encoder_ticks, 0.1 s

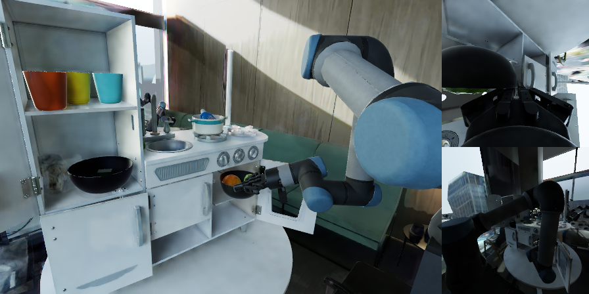R joints -225 -19 116 -206 -23 106, 595 -85 300, 74 56 -38, -62 78 -7, 6. Camera 61 507 692, 70 -65 -29, -67 -74 3
-511,1833,3362,-293,1781,3256,6

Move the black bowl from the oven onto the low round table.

-556,1800,3457,-185,1795,3066,0
